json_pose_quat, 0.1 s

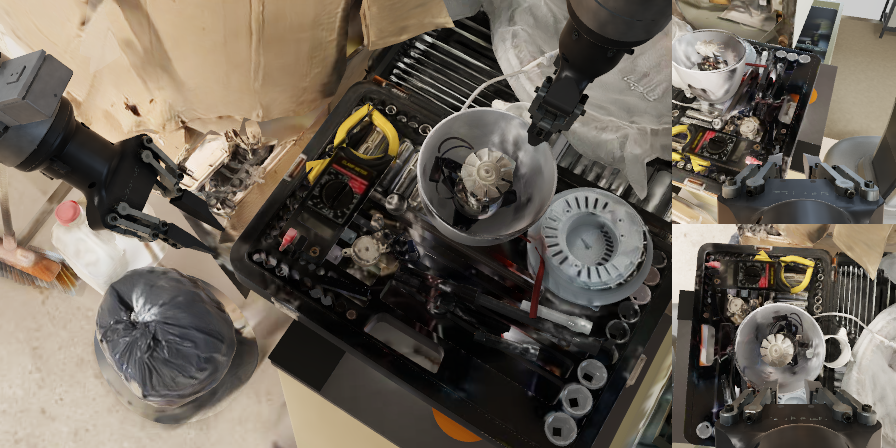R 513 -51 215, 1 7 -100, 98 -21 0, 28. L 348 215 146, 0 -69 -72, -100 0 0, 23. Camera 99 15 874, 38 12 -92, 29 -96 0
{"right": {"position": [0.513, -0.051, 0.215], "rotation": [0.022, -0.777, -0.628, -0.025], "gripper": 0.028}, "left": {"position": [0.348, 0.215, 0.146], "rotation": [0.263, 0.656, -0.656, 0.263], "gripper": 0.023}}

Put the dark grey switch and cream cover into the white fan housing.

{"right": {"position": [0.511, -0.051, 0.216], "rotation": [0.023, -0.778, -0.628, -0.025], "gripper": 0.029}, "left": {"position": [0.348, 0.216, 0.146], "gripper": 0.024}}
